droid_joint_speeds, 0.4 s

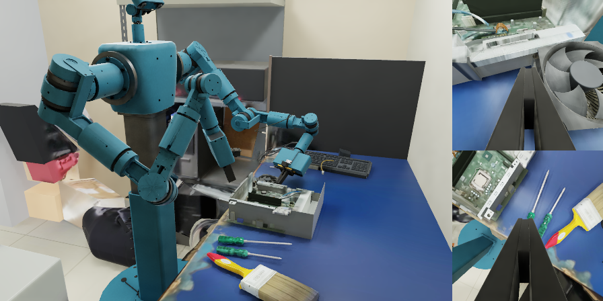R joints 151 -86 55 103 -137 126 25, 432 -223 229, 30 15 -94, 54 -84 3, 0. L joints -129 -93 98 -49 -56 101 97, 503 194 39, -31 -75 -58, -93 35 5, 0. Camera 753 -1146 671, -32 88 -34, 94 34 0

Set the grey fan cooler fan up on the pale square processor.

[0.00, 0.00, 0.00, 0.00, 0.00, 0.00, 0.00, 1.00, 0.04, 0.00, -0.01, -0.08, 0.00, 0.02, -0.03, 1.00]
